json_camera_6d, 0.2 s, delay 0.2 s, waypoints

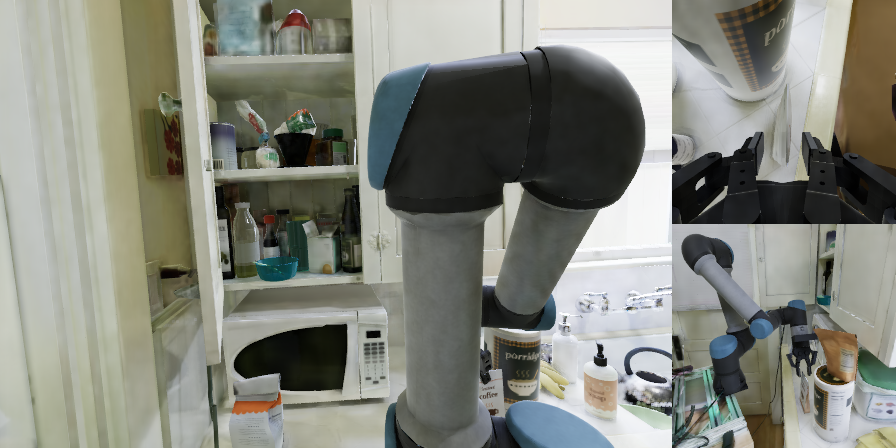R 326 338 748, 43 88 17, 26 6 -96, 35. Camera 575, -4 -100 -8
{"arm": {"position": [0.326, 0.338, 0.748], "rotation": [0.862, -0.462, 0.208, 0.265, 0.060, -0.962], "gripper": 0.035}}

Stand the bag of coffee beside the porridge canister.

{"arm": {"position": [0.191, 0.283, 0.742], "rotation": [0.894, -0.390, 0.221, 0.265, 0.062, -0.962], "gripper": 0.049}}
